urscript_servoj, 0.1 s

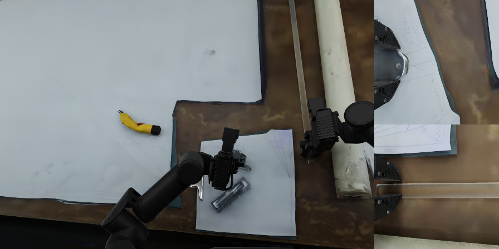R joints -72 -40 85 -71 -144 56 -62, 464 -215 15, -1 0 -100, 3 -100 0, 24. L joints -31 29 -46 -108 100 52 74, 444 63 30, 47 -10 -87, -20 -98 0, 52. Camera 151 3 990, 39 24 -89, 10 -97 -22
servoj([-1.2526, -0.7023, 1.4917, -1.2358, -2.5155, 0.9758, -1.0814]) # right
rq_move(199) # right
servoj([-0.5375, 0.5134, -0.8090, -1.8803, 1.7491, 0.9064, 1.2992]) # left
rq_move(133) # left

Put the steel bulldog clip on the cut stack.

servoj([-1.2526, -0.7023, 1.4919, -1.2366, -2.5156, 0.9758, -1.0832]) # right
rq_move(201) # right
servoj([-0.5374, 0.5134, -0.8091, -1.8803, 1.7491, 0.9063, 1.3007]) # left
rq_move(215) # left
